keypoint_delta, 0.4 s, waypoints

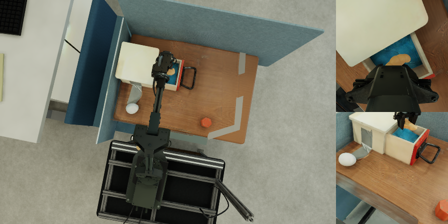R -11 844 225, -1 100 -1, 65 1 76, 35. Camera 959, 0 100 7, 100 0 0

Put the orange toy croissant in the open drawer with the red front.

R498529506526501526479500474
